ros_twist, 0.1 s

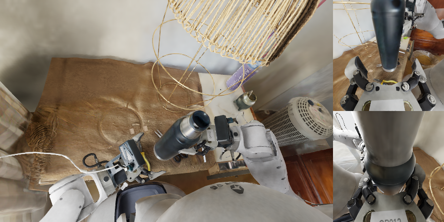R 285 0 255, 18 97 -15, 98 -18 1, 93. L 255 63 203, 41 -91 0, -91 -41 -1, 126. Camera 149 197 701, 41 -32 -85, -14 -95 29

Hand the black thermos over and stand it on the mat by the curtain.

right_twist: {linear: {x: 0.000, y: 0.000, z: 0.000}, angular: {x: 0.00, y: 0.00, z: 0.00}}
right_gripper: {position: 0.051}
left_twist: {linear: {x: 0.004, y: 0.000, z: -0.001}, angular: {x: 0.00, y: 0.00, z: 0.00}}
left_gripper: {position: 0.126}
